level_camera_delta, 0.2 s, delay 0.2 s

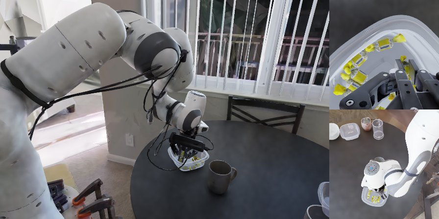R 87 639 831, -14 99 4, -94 -15 31, 14. Camera 660, 1 42 91, 100 -2 0

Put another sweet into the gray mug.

R511494485500500500487
